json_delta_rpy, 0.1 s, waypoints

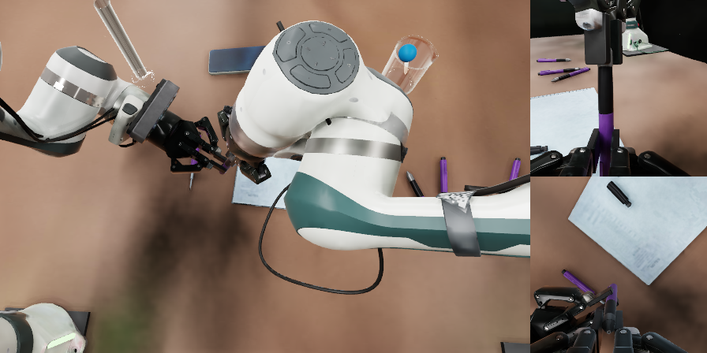R 343 157 187, 12 28 -95, -80 -54 -26, 14. L 358 189 108, -38 -87 -30, -91 41 0, 14. Camera 111 90 748, 33 2 -94, 6 -100 0

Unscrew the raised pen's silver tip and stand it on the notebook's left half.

{"right": {"position": {"x": 0.0, "y": 0.0, "z": -0.1}, "rotation": {"roll": -0.4, "pitch": -0.5, "yaw": 0.3}, "grip": 0.00}, "left": {"position": {"x": 1.0, "y": 0.4, "z": 0.1}, "rotation": {"roll": 0.1, "pitch": 0.0, "yaw": 0.1}, "grip": 0.00}}
